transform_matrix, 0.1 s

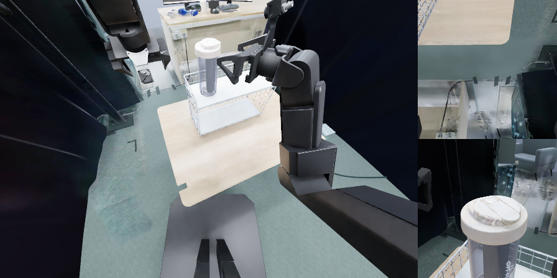R 583 -39 382, 64 76 -10, 76 -65 0, 99. L 596 218 336, 39 16 -91, -37 93 1, 99. Base. Camera 218 24 544, 50 0 -86, 0 -100 0
right matrix: 0.069 0.764 0.642 0.583 0.078 -0.645 0.760 -0.039 0.995 -0.002 -0.104 0.382; gripper: 0.099
left matrix: -0.842 -0.371 0.391 0.596 -0.334 0.929 0.161 0.218 -0.423 0.006 -0.906 0.336; gripper: 0.099
base: 0.000 0.000 0.000

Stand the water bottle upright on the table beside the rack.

right matrix: 0.032 0.760 0.649 0.585 0.067 -0.650 0.757 -0.038 0.997 0.020 -0.072 0.377; gripper: 0.100
left matrix: -0.842 -0.371 0.390 0.596 -0.335 0.928 0.161 0.217 -0.422 0.005 -0.907 0.336
